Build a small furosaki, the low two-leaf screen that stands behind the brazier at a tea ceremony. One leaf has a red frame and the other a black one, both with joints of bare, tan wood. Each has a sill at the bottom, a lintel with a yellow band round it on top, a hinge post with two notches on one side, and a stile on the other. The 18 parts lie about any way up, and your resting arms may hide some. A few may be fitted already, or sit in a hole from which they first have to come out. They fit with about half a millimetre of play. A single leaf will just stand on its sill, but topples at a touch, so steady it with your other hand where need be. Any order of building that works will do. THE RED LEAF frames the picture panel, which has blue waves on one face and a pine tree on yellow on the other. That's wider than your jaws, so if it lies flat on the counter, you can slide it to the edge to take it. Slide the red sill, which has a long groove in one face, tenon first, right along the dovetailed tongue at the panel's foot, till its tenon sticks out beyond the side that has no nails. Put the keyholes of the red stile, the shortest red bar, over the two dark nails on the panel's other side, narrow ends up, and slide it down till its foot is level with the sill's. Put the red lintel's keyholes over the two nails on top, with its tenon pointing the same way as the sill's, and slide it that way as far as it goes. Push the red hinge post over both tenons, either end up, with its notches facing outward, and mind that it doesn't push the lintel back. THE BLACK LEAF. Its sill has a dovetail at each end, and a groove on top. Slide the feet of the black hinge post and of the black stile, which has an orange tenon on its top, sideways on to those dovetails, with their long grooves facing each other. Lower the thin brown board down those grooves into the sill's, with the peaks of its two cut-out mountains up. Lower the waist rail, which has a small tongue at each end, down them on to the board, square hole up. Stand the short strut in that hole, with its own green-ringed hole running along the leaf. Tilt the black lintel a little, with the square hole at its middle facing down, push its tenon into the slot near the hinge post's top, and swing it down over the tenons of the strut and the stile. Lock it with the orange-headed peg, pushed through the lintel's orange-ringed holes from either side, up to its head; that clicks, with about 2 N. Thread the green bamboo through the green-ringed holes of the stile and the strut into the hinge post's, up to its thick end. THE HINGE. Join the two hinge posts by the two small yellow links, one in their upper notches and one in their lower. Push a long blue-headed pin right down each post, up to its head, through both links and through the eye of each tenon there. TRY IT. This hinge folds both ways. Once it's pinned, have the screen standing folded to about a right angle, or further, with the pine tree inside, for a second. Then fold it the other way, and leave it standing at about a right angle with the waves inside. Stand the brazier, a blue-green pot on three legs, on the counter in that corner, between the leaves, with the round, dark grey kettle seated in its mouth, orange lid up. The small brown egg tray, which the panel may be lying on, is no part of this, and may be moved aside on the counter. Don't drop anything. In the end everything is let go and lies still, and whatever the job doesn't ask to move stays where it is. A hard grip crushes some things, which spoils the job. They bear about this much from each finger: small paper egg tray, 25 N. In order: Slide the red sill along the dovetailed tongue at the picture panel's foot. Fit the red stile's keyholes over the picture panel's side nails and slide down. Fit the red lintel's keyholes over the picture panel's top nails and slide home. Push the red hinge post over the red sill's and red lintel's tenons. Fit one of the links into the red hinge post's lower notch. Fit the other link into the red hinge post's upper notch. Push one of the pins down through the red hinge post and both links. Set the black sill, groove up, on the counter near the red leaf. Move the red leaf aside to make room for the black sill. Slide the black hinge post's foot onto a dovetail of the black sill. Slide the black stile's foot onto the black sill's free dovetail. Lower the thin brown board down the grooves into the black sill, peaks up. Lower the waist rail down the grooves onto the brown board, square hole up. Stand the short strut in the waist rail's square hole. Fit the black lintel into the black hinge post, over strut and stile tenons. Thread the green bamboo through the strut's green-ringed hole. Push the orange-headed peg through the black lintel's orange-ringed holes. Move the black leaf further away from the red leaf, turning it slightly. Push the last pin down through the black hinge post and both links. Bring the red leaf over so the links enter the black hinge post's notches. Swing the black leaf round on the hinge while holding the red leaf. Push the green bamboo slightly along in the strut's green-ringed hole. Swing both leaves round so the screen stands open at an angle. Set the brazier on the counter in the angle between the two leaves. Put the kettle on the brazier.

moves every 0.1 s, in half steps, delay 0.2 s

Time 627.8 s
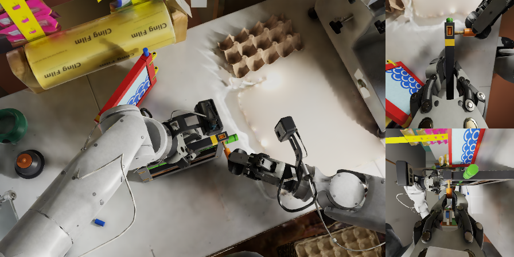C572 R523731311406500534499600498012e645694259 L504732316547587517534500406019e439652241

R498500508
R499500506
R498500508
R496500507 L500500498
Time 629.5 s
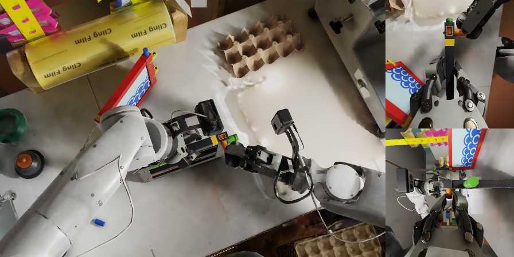C572 R522731315406500534499600498017e644697261 L505732316547587517534500406019e438653241

L495500503
L495500503
L497500503
L498500502
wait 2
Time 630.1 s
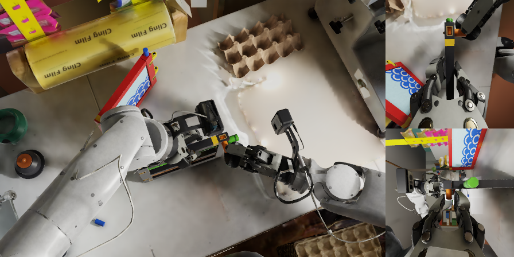C572 R522731315406500534499600498021e644697261 L505732316547587517534500406019e438653241

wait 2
L500500500500500500514
L500500500500500500514
L500500500500500500511
hold
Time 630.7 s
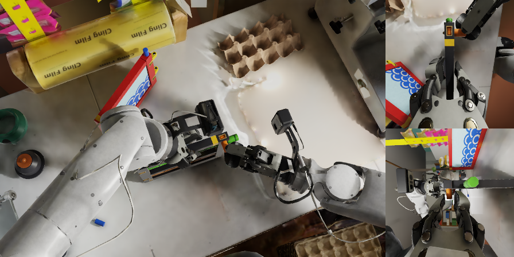C572 R522731315406500534499600498021e644697261 L505732316547587517534500406025e438653241

hold
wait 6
L494490499
L489480495
L485472495
